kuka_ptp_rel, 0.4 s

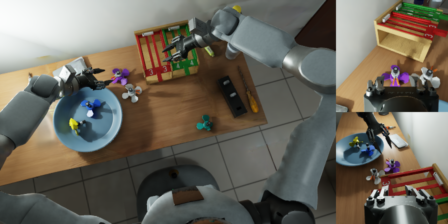R joints -140 -62 76 69 83 -4 -46, 605 -37 190, 11 70 -71, 99 -16 -1, 40. L joints 145 39 -69 -76 -82 0 35, 605 215 101, 35 -62 -70, -87 -50 0, 61. Camera 160 34 1109, 22 -4 -97, -19 -98 0

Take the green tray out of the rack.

R: PTP_REL {A1 4.10, A2 6.20, A3 -0.59, A4 -0.83, A5 -2.96, A6 0.30, A7 -7.90}
R: GRIP(40.2)
L: PTP_REL {A1 -3.67, A2 4.44, A3 -2.14, A4 -4.68, A5 -0.32, A6 2.92, A7 0.49}
L: GRIP(68.0)
